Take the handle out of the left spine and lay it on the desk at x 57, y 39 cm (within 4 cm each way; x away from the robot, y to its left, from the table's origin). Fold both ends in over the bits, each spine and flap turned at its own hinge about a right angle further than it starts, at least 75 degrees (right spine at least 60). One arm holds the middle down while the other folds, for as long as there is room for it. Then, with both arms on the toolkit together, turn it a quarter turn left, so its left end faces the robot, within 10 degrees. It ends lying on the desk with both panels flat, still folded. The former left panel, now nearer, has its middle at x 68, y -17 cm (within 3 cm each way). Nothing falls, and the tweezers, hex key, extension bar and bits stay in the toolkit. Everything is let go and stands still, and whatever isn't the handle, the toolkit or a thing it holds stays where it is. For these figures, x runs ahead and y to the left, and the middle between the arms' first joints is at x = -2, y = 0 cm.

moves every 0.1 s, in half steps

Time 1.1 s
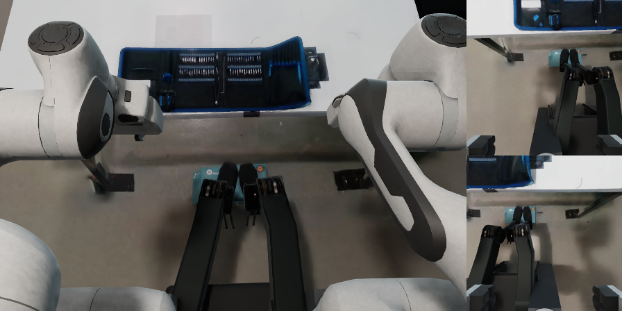C566 R569673339498600501600502503078e573606219 L444673334499600501600501501079e447606214

L502512518500500500493
L503522534500500500495
L508540558500500500495
L509556575
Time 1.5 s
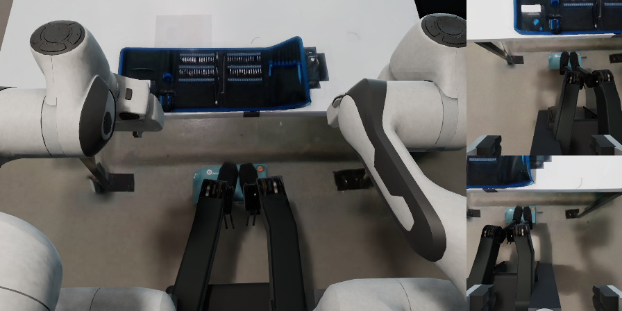C566 R569673339498600501600502503078e573606219 L444675338499600503600501501069e447604218

L513566587
L515570595494498499500
L518568597494498499500
L518566599494496499500
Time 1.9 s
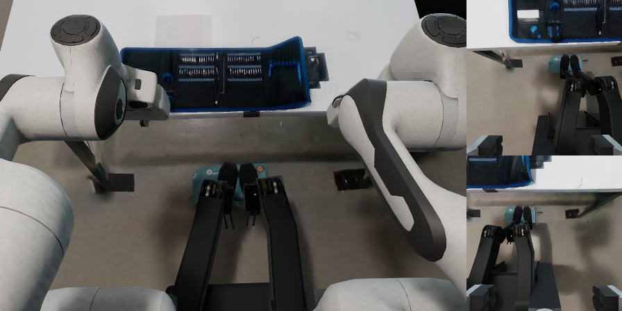C566 R569673339498600501600502503078e573606219 L445682347499600503600501501068e447600230

L520566597494496499493
L520566597496496498493
L519568595496496496500
L519570593498496496496
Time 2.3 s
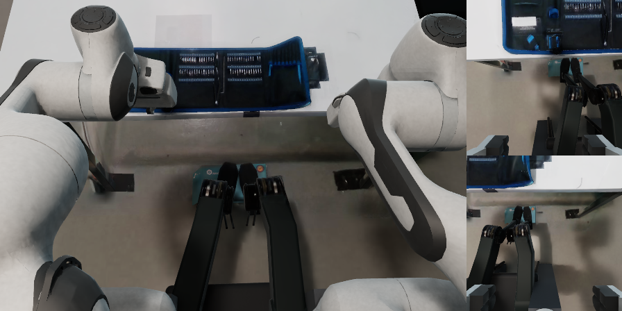C566 R569673339498600501600502503078e573606219 L446692361499600501600501501058e447597249

L519570591
L519572589
L519574587498496498506
L518578585498496498505
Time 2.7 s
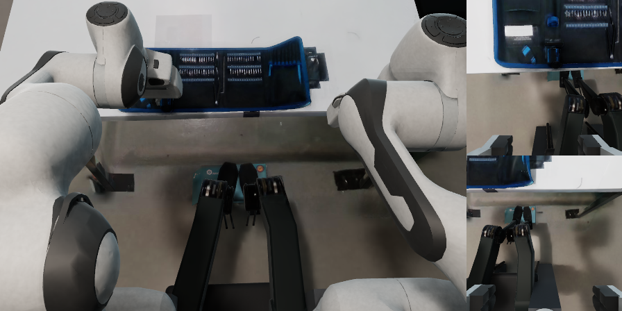C566 R569673339498600501600502503078e573606219 L447702372499600501600501501052e447598264

L518574577
L515576575
L515578575
L515578573
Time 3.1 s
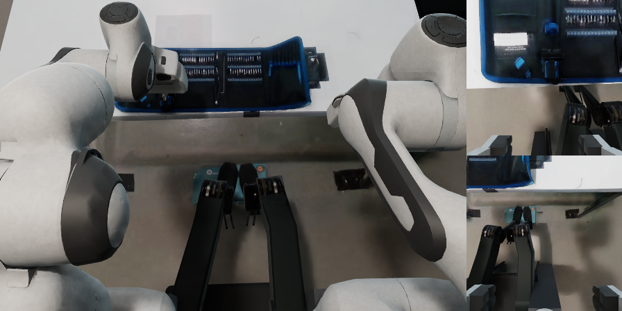C566 R569673339498600501600502503078e573606219 L449712382500600500600500501053e447602278

L515582573
L513582571
L512576565
L509556549
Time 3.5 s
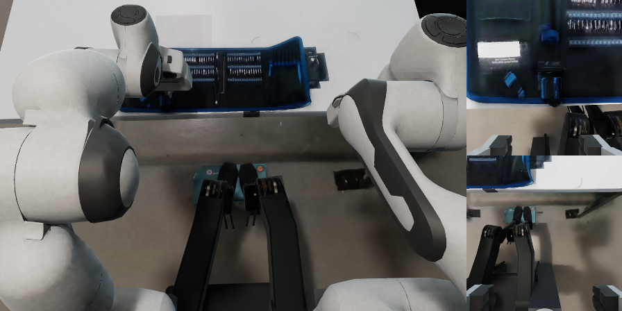C566 R569673339498600501600502503078e573606219 L450722390500600500600500502053e447607290

L508548541
L508540537
L507536533
L507534531
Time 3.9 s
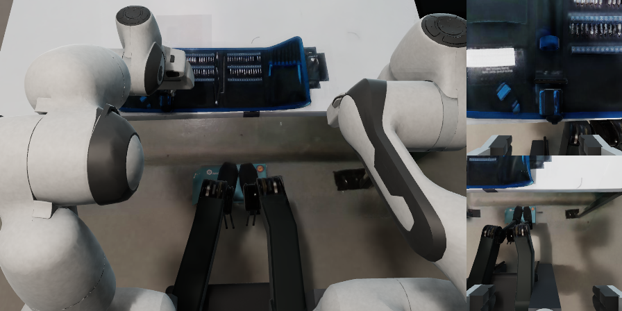C566 R569673339498600501600502503078e573606219 L451727394501600500600499502053e447610296

L507532527
L506528523
L506526522
L506526522
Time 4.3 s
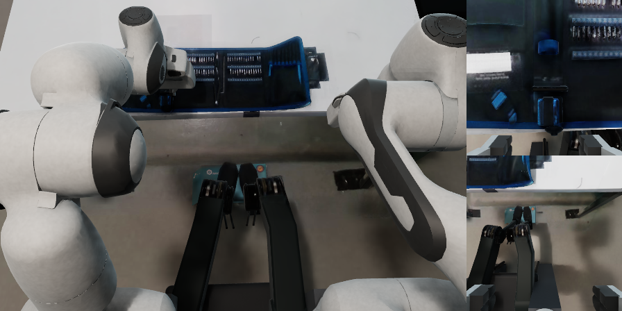C566 R569673339498600501600502503078e573606219 L451730396501600500600499502053e447612299

L506526522
L504526520
L504522518
L503518514
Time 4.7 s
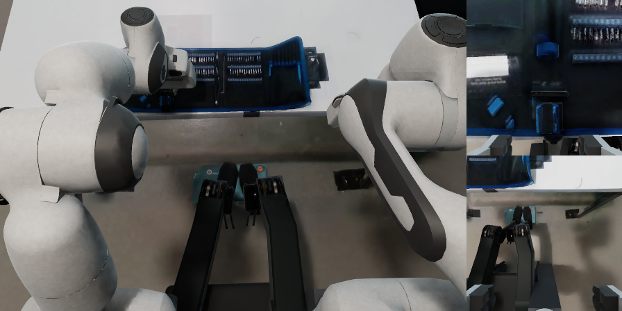C566 R569673339498600501600502503078e573606219 L451731398501600500600499502053e447613301

L503514512
L503512510
L503510508
L503512508
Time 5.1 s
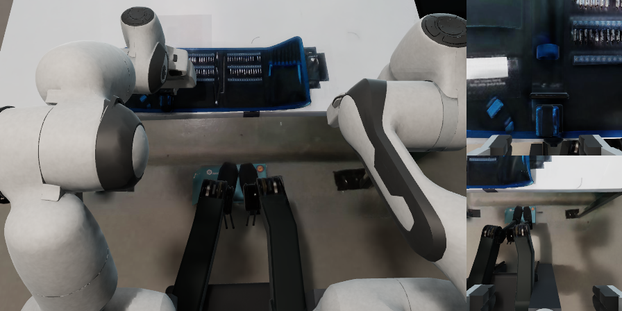C566 R569673339498600501600502503078e573606219 L451732398501600500600499502053e447614301

L503510508
L503510506
L503508506
L503508506
L501508506
L501508506
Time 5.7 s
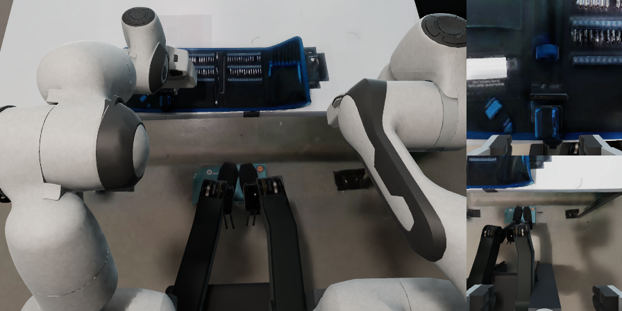C566 R569673339498600501600502503078e573606219 L451732399501600500600499502053e447614301

L500508504
L500506504
L500506504
L500504504
L500504504
L500504504
L500504502
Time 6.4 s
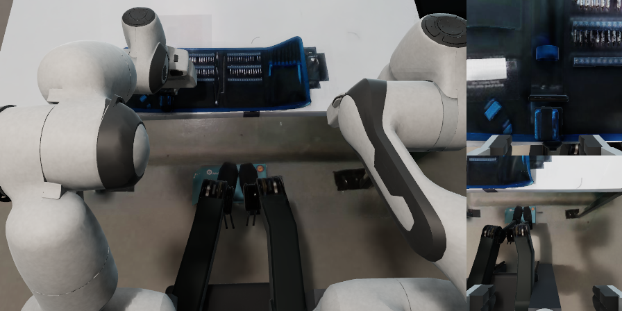C566 R569673339498600501600502503078e573606219 L451732399501600500600499503053e447614302

L500504502
L500504502
L500504502
L500504502
L500504502
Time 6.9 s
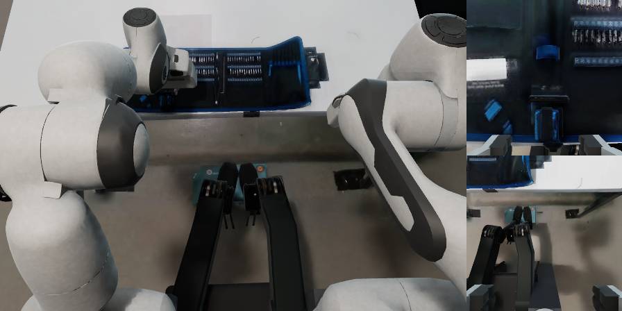C566 R569673339498600501600502503078e573606219 L451733399500600500600500503053e447614302

hold
hold
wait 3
L500510500
L500522498
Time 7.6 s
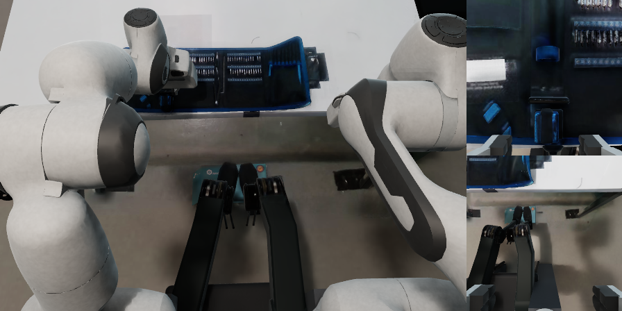C566 R569673339498600501600502503078e573606219 L452734399500600500600500503053e447615303

L500538498500500500496
L502552498
L502554498498500500495
L502550498
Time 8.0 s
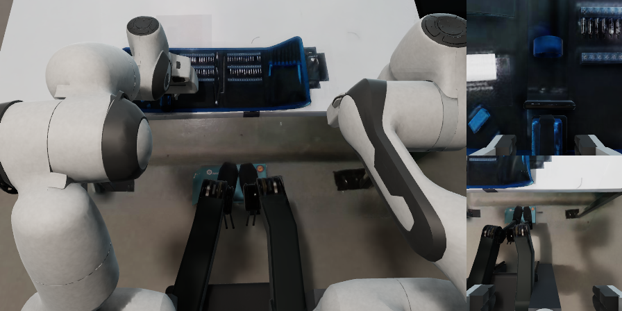C566 R569673339498600501600502503078e573606219 L452740399500600500600500503046e447617306

L500536500500500500495
L500522502500500500495
L500508502500500500493
L500500502500500500493
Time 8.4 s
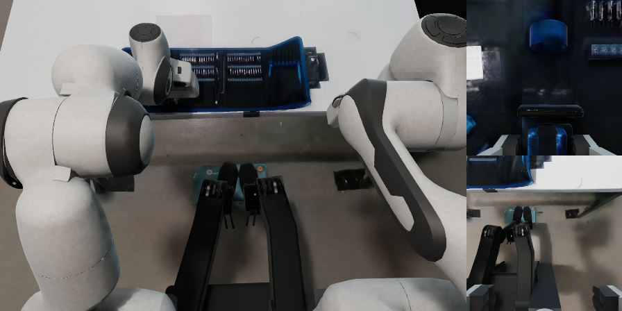C566 R569673339498600501600502503078e573606219 L452745399500600499600500503035e447620308

L500496500500500500495
L500498500500500500493
L500498498500500500493
L500498498500500500495
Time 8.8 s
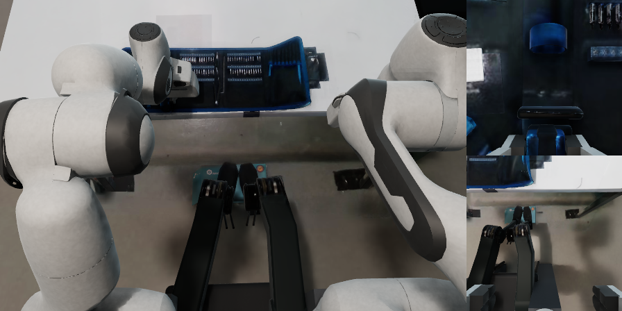C566 R569673339498600501600502503078e573606219 L452744399500600500600500503027e447620308

L500498498500500500493
L500498498500500500495
L500498498500500500495
L500498498500500500506
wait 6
L500492498
L500486498
L500462498
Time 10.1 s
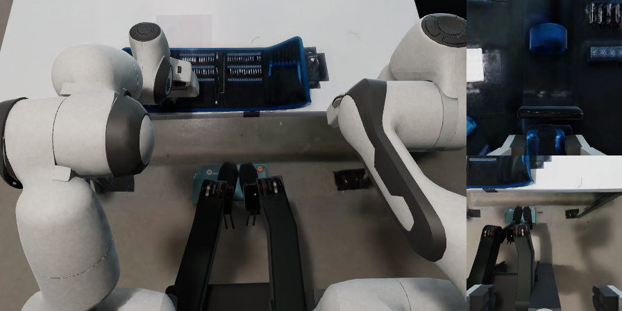C566 R569673339498600501600502503078e573606219 L452744399500600500600500503027e447619308

L500438498
L500426496
L499424490
L499444488
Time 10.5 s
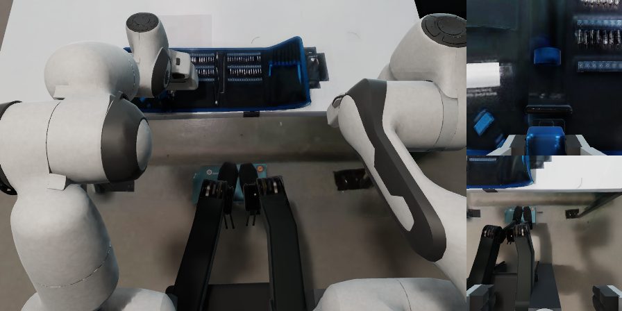C566 R569673339498600501600502503078e573606219 L452736401500600502600500503027e447617305

L501466486
L500486484
L500496484
L500498484
L500498484
L500498484
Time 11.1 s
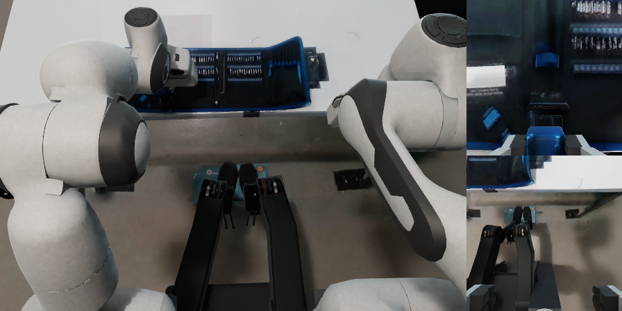C566 R569673339498600501600502503078e573606219 L452733401500600502600500503027e447615303

L500498484
L501496486
L501494490
L501492494
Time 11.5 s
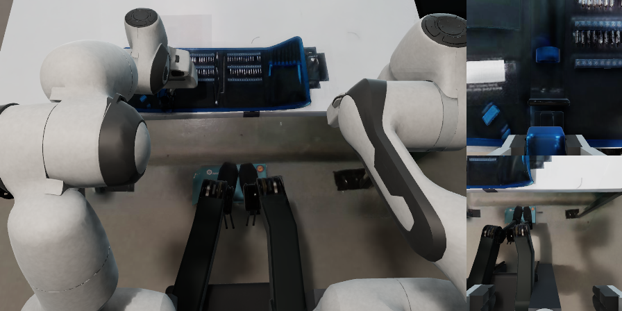C566 R569673339498600501600502503078e573606219 L452734400500600500600500503027e447615303

L501492494
L501492494
L501492494
L501492494
L501492494
L502492496
L502494496
hold
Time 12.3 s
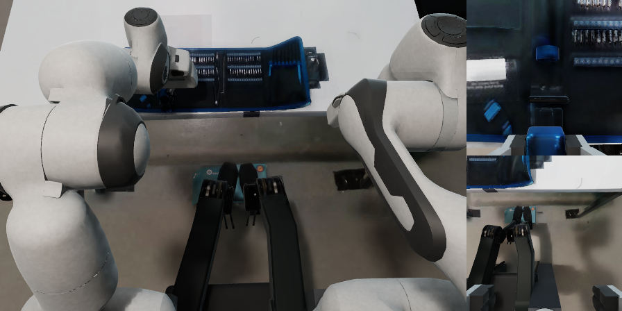C566 R569673339498600501600502503078e573606219 L452733399500600500600500502027e447615302

hold
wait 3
L478498502
L454494503
L426490503
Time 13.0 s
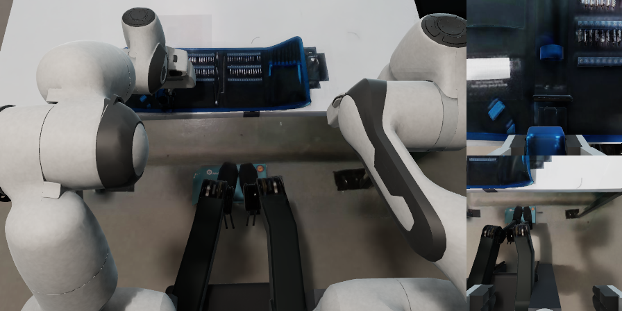C566 R569673339498600501600502503078e573606219 L449733399500600500600500503027e446614302

L404488503
L394486502
L422490504
L426494505
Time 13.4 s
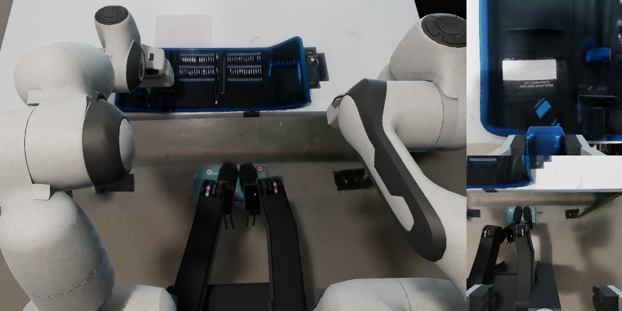C566 R569673339498600501600502503078e573606219 L435731399499600500600501504027e442614301

L426496507
L420498508
L410506509
L405514511
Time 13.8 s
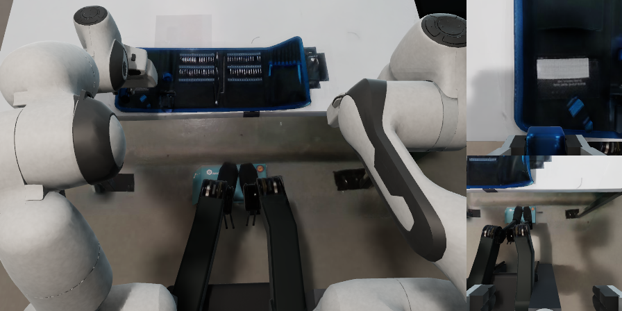C566 R569673339498600501600502503078e573606219 L424731397499600500600501504027e439614300

L401522516
L426524519
R494504505500498500492 L428540523
R487506509500498502492 L426552525
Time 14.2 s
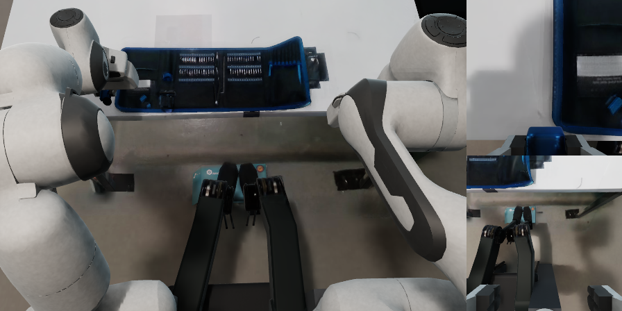C566 R569672339498600501600502503069e573606219 L412732396499600499600501504027e435615301

R487506509 L440550526
R466516521500492504495 L456554526
R445528536501488506493 L475558529
R426540547499484510489 L487556529
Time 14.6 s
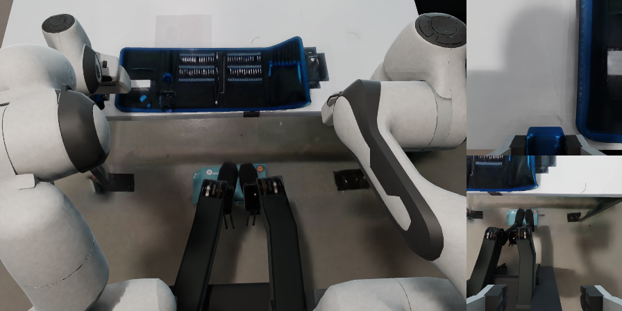C566 R565673341497600504600502506059e573605221 L407737396500600498600501504027e433618304

R417550556497482512500 L489554529
R419552558495482511500 L491550529506502497500
R419550560495482511496 L491542527506502497500
R420546562497482512494 L491534527506504499500
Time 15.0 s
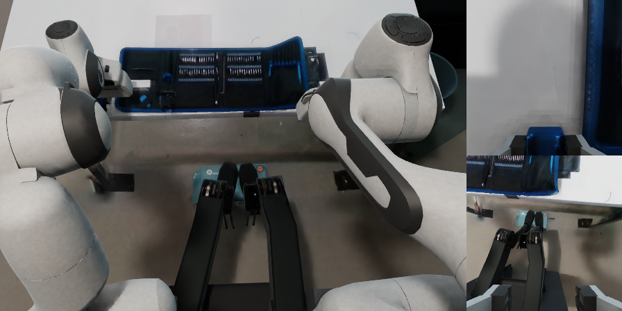C566 R554679348493600504599507514047e574601230 L407742396500600498600500505027e432620306

R418544564497482512500 L489530527504504500500
R437534552497486510500 L489524527504504500500
R435536553497484508495 L489522527504504500500
R431538553499484510495 L490522525504504500500
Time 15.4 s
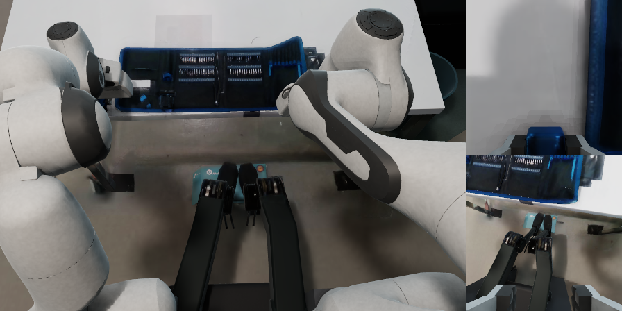C566 R544684355488599504597511521041e574599240 L407743397500600498600500504027e432621307

R421542558499482512500 L490522525504504500500
R434536549499486510500 L490522521
R433540551497486508495 L492518519
R431542553499484510495 L492514517
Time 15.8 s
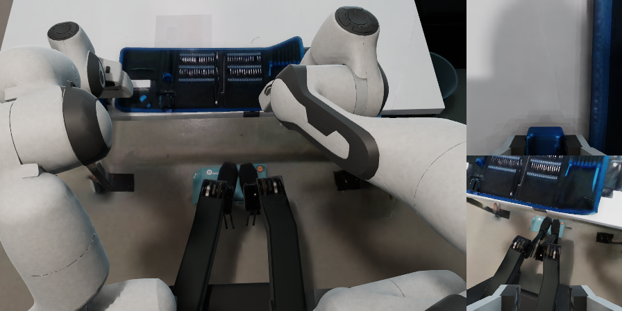C566 R536688360485599504595514527038e572597249 L406744398500600498600500504027e432622308

R421546558499484512500 L492512517
R435540551499486510500 L491512515
R433542551499486508495 L493512513504502500521
R429544555499486510495 L493510511502502500521
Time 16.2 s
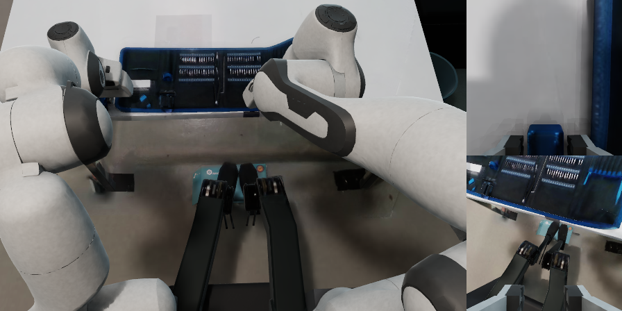C566 R526693367480598504592518535028e569597260 L406744399500600499600500503041e432622309

R421548558501484510500 L493508509502500500513
R434542549499486508500 L495508509
R433546551499486508495 L495510509
R429548555501486510495 L495510509
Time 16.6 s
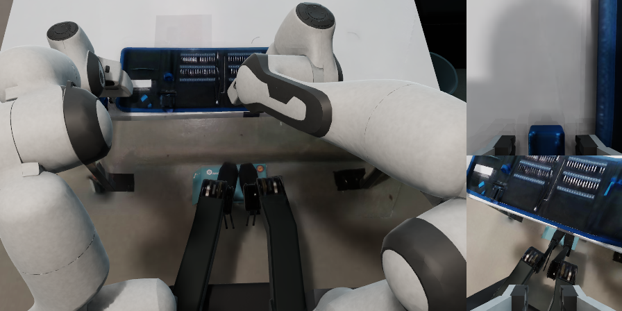C566 R517699373477597503589520541022e565598270 L406744399500600499600500503047e432622309

R423550560501486512500 L495510509
R436544548501488510500 L495510509
R435548551501488510494 L495502509
R431550553501488510494 L495494507
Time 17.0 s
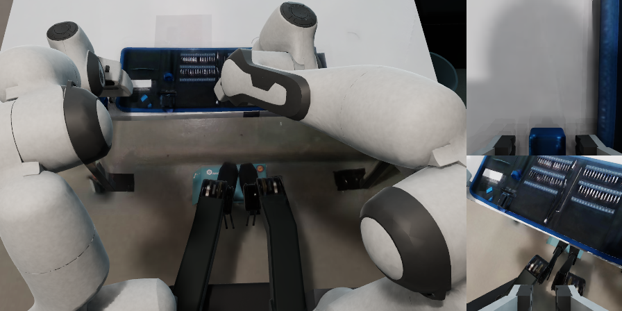C566 R508704379473596503586523546014e561601280 L406745399500600499600500504047e432623309

R423554556503486510500 L496486504
R434546549503488510500 L498486502
R432552549503490510495 L500472502500502500507
R431556551503490510495 L500458500500502500507
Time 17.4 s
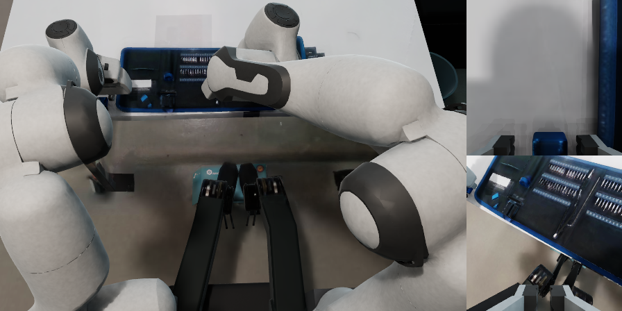C566 R500710385469595504582525551006e557605288 L405743401500600501600500504050e432622309

R431556553505490510500 L500448498498502500506
R431564553507492509496 L504448500497502494500
R433572553507492509494 L508452503497502492500
R438580548515496509500 L520462520498502478500
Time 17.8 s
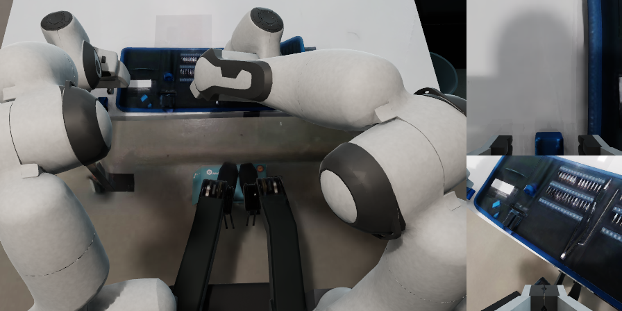C566 R491717391466594506579525556001e553610297 L405738403502600501600498503052e431622308

R444582546523500508500 L530472537497500466500
R452582541533504507500 L538480555498502456500
R459574532535504505499 L532488563498502456500
R470560521528504503499 L524500558498502462500
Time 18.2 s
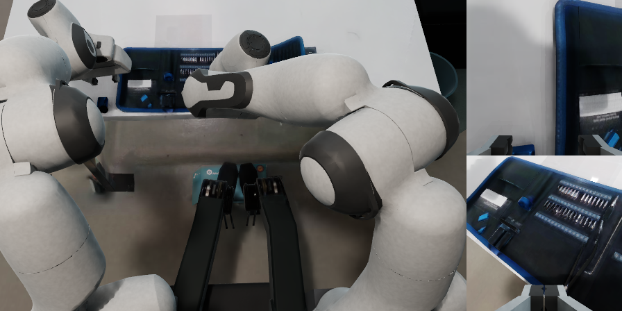C566 R485727397464591522580518557001e548617304 L411734410521598502598479503052e428624310

R479550514524504502499 L519506552499502466500
R487540511520504502499 L519506546499502470500
R491532509518502502499 L520502540497502474500
R490530505516502500499 L517498532498502476500
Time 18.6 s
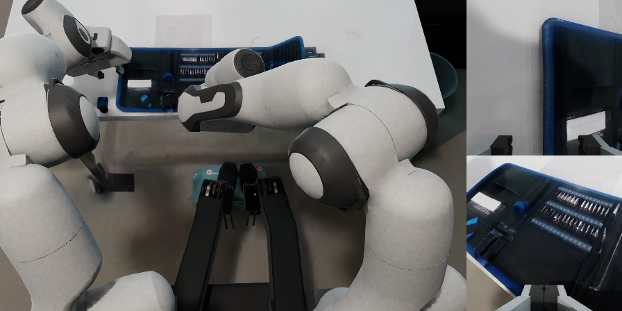C566 R482732399464587533581512557001e545621308 L414735417535594502594465503052e424630313

R492528505514502501499 L515494527498502480500
R496524502510502501499 L510494517498502484500
R496522500510500501499 L510494515499502486500
R496522500510500501499 L509494513499502486500
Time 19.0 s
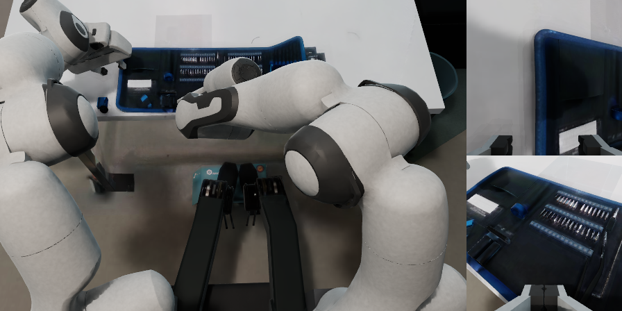C566 R481734400464585539581508557001e544623310 L415735420541591502591459503052e422634315

R496524500510502501499 L512494515498502484500
R498524502508502499499 L512494515498502484500
R500522502 L507496509497502488500
R500518500 L505496506497502492500
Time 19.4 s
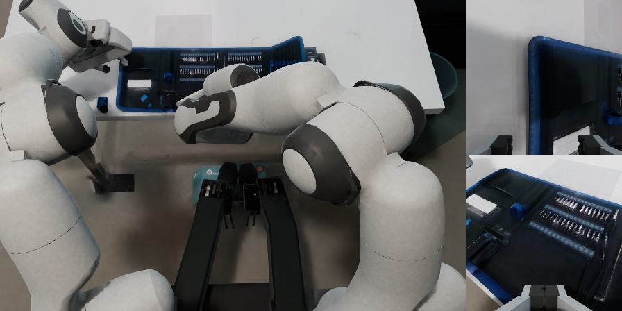C566 R481736400464583542582506557001e544625311 L416735422545589502589455503052e421636316

R500514500 L502496500497502494500
R498512500 L504494498497502494500
R498512500 L504492496497502494500
R498512500 L504492496497502494500
R498512500 L504492496
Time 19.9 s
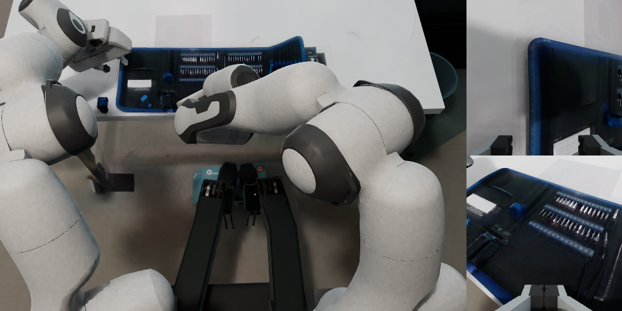C566 R481736400464583542582506557001e544625311 L416735422545589502589455503052e421637317

R498512500 L504494496
R498512500 L502494498
R498508500
R496504502
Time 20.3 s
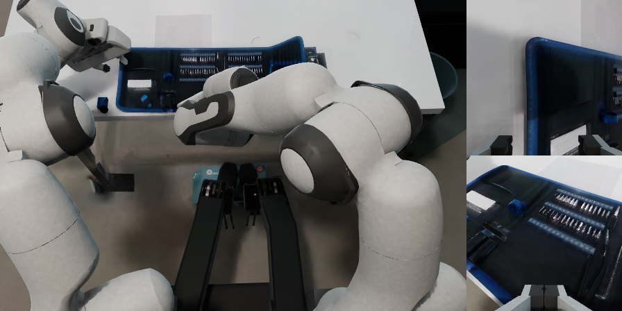C566 R481737400465583542582506557001e543625311 L416734422547588502588453503052e420637317

R496502502
R498500504
R498500504
R498500504
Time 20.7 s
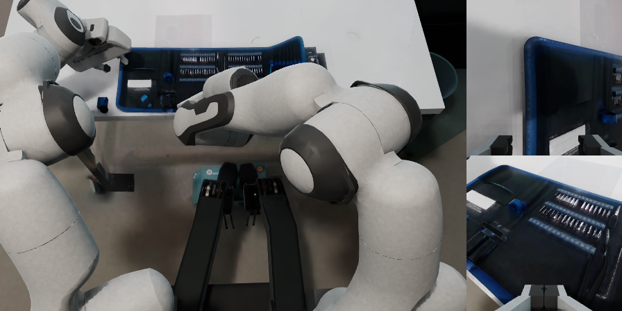C566 R481737399465583543582506557001e543626311 L417735422548588501588452503052e420637317

R498500504
R498500504
R498500504
R498500504
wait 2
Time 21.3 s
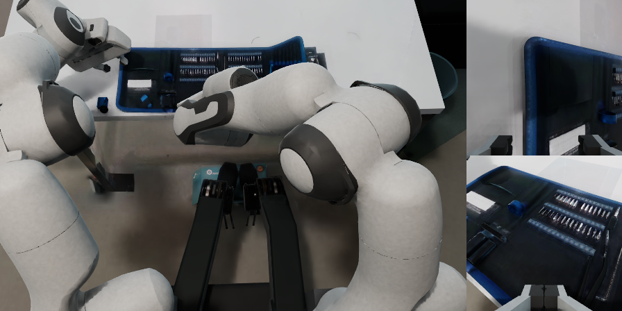C566 R481737400465583543582506557001e543626312 L417734422548588501588452503052e420637317

hold
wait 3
R502510498500500500504 L504510498
R504522496 L506520499
R504536496 L512530499
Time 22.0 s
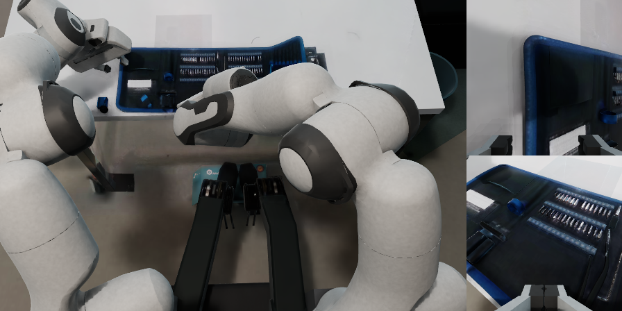C566 R481739400465583543582505557001e543627312 L417735422548588501588452503052e420638317

R504544498 L514538501
R504546500 L516536502
R502544504 L517530504
R502540504 L517520506502498504500
